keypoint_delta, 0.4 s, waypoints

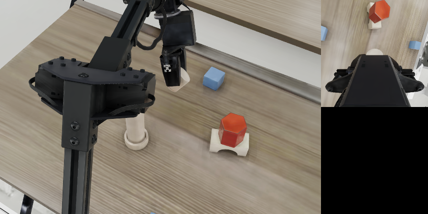R 24 472 429, 16 89 -44, -22 -40 -89, 28. Camera 583, 0 79 61, 100 0 0

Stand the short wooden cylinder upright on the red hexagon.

R513496491554460454530478484
